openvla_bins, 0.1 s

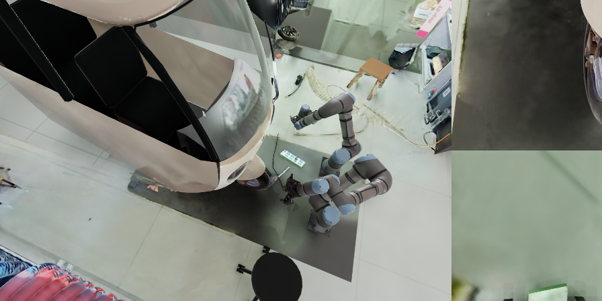R 722 -234 2352, 0 49 87, -37 -81 46, 40. L 352 270 1427, -44 30 85, 35 -81 46, 87. Camera 1934, 0 -50 -87

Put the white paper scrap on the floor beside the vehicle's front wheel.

128 128 128 128 128 128 117 128 128 128 128 128 128 253
